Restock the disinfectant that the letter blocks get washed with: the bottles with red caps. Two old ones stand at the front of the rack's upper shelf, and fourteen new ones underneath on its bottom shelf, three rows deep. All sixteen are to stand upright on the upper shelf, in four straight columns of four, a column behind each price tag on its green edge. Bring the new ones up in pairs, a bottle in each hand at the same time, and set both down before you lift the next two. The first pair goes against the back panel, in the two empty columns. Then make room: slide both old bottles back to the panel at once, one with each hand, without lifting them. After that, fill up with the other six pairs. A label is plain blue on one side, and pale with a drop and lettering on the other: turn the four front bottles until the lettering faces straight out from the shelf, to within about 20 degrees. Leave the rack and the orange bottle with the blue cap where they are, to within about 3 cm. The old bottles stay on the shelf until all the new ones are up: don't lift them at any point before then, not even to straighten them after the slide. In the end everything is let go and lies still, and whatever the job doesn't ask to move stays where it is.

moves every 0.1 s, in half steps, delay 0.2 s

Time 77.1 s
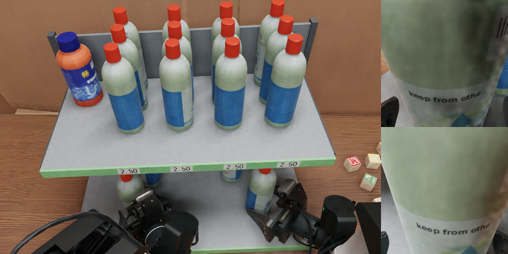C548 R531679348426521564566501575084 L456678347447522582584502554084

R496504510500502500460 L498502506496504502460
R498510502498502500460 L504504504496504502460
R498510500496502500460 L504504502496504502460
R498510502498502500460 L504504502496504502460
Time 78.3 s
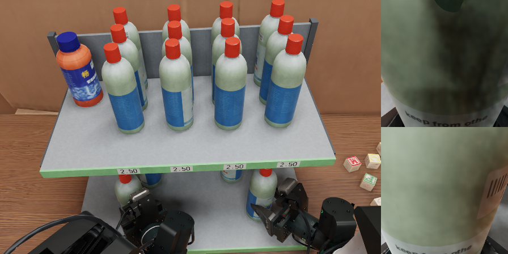C548 R529677343435521573575499567057 L454677342449523583586505551058

R495410440512558509490 L504430422516510493490
R498378458517560513490 L503404434516514493490
R503358470519562515490 L503386444518518491490
R511340481523564519490 L506370458516524489490
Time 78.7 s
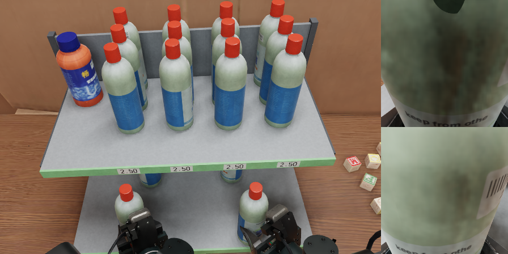C548 R522671329449525582585500553057 L456670330459524588591507540058

R515328487525564521490 L510366465514530491490
R516306497525568525490 L515352471512538489490
R510274504527570529490 L521338475512544489490
R508250506532570533490 L529312487515552485490
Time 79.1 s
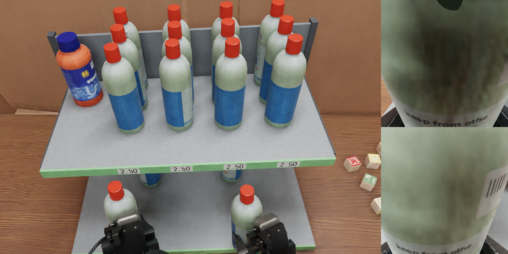C548 R519661323467530589593495536057 L456655324472524593596507527058

R510246506532570537490 L534286492519556481490
R515256511530568535490 L528280499521556483490
R515270517527566531490 L528280501521558485490
R512304534523558525490 L529300519523554487490
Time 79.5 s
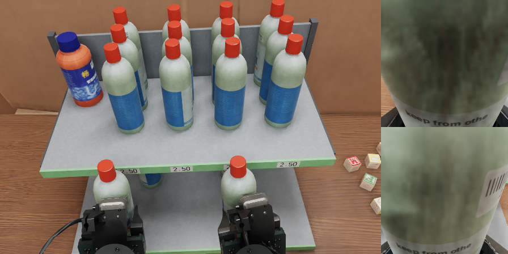C548 R514632323489525596599495513057 L457631322496526596600505503058

R508330546521550521490 L530318533524550489490
R513370571519540517490 L527364565520540493490
R516398593517532515490 L522398589518532497490
R535428610517526511490 L523426601518522497490
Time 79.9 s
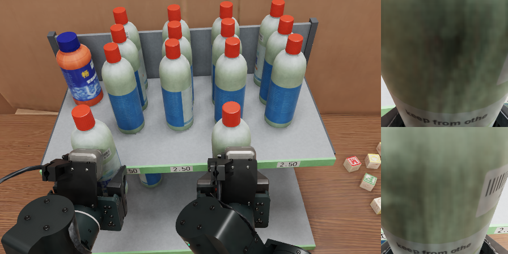C548 R509611331507523597600497493057 L456609331512523597599501488058

R537440614517514511490 L521434601520512495490
R536462588514510509490 L518446575522508493490
R533474563514508509490 L510454554524504493490
R519488529512506507490 L505470524520504495490
